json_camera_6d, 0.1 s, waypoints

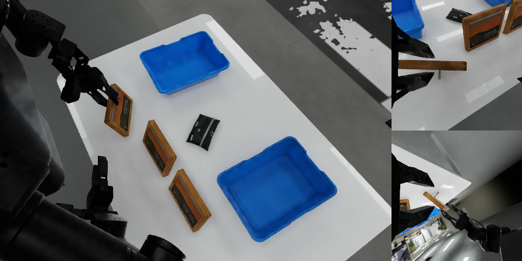R -316 101 911, -22 -76 61, 50 -63 -60, 49. L -304 -98 1022, 39 53 76, -92 21 33, 35. Camera 934, -1 -50 -87
{"right": {"position": [-0.316, 0.101, 0.911], "rotation": [-0.840, -0.173, -0.514, 0.497, -0.627, -0.600], "gripper": 0.049}, "left": {"position": [-0.304, -0.098, 1.022], "rotation": [-0.016, 0.825, -0.565, -0.922, 0.206, 0.327], "gripper": 0.035}}

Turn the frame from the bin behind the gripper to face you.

{"right": {"position": [-0.315, 0.102, 0.911], "rotation": [-0.845, -0.172, -0.506, 0.490, -0.629, -0.604], "gripper": 0.050}, "left": {"position": [-0.303, -0.098, 1.022], "rotation": [-0.015, 0.826, -0.563, -0.922, 0.206, 0.328], "gripper": 0.000}}
